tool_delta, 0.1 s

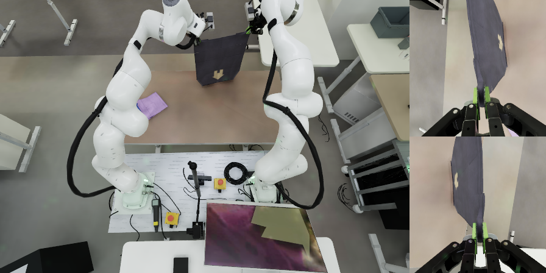R 240 725 956, -42 86 28, -22 -40 89, 11. L -37 723 884, 24 87 43, 23 39 -89, 11. Camera 1150, 0 91 41, 100 0 0

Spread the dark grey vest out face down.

R494472513513500504489 L495528514485500495489
